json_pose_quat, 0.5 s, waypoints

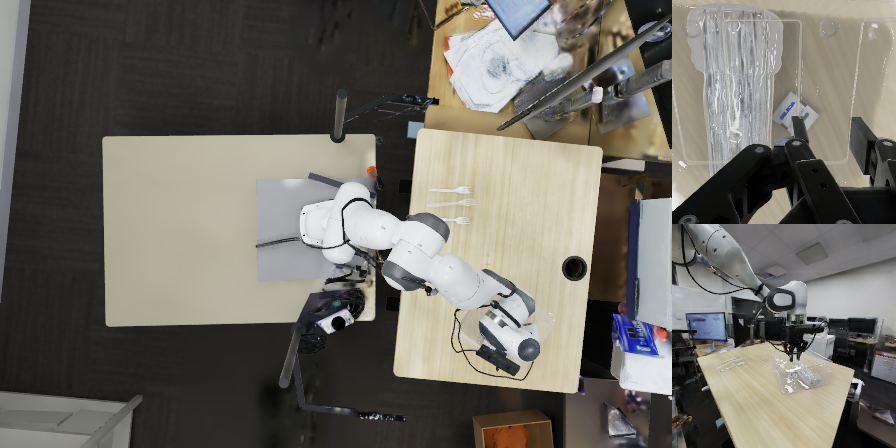R 507 -370 123, 1 -1 -100, -85 53 -1, 34. Camera -66 0 2023, 2 0 -100, 100 -2 2
{"arm": {"position": [0.507, -0.370, 0.123], "rotation": [0.002, -0.487, 0.873, -0.007], "gripper": 0.034}}

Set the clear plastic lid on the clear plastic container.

{"arm": {"position": [0.504, -0.378, 0.131], "rotation": [0.001, -0.484, 0.875, 0.002], "gripper": 0.000}}
